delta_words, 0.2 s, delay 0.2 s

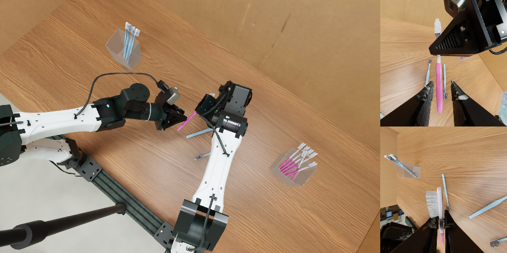R 46 754 274, -40 74 53, 70 62 -34, 5. L -20 751 237, 90 44 3, 28 -52 -81, 30. Camera 946, 1 97 26, 100 -1 0

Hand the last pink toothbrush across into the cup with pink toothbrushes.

R right 62 up 36 near 18 tipaway 2 cw 5 tipright 9 close 5 L left 52 up 3 away 9 tipaway 4 ccw 2 tipleft 6 close 1
